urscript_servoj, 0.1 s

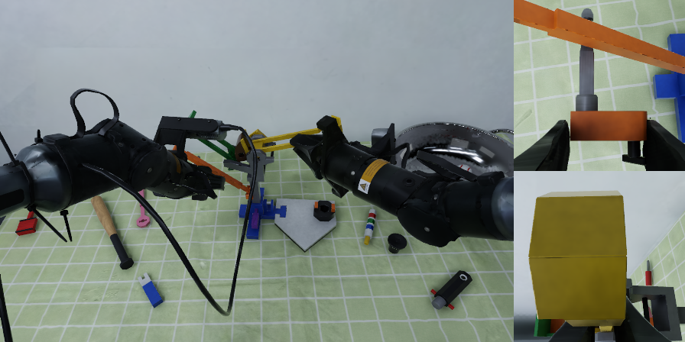R joints 28 98 -47 -16 -37 91, 410 -40 209, 77 60 -19, -5 -25 -97, 9. L joints -25 93 -63 16 31 -27, 391 150 146, 55 -8 -83, -16 -99 -2, 40. Camera 13 14 547, 71 4 -70, 0 -100 -7
servoj([0.4893, 1.7073, -0.8152, -0.2766, -0.6372, 1.5906]) # right
rq_move(233) # right
servoj([-0.4328, 1.6286, -1.0932, 0.2779, 0.5367, -0.4795]) # left
rq_move(152) # left

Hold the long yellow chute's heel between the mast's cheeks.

rq_move(255) # right
servoj([-0.4675, 1.6313, -1.1473, 0.2836, 0.6110, -0.5013]) # left
rq_move(255) # left
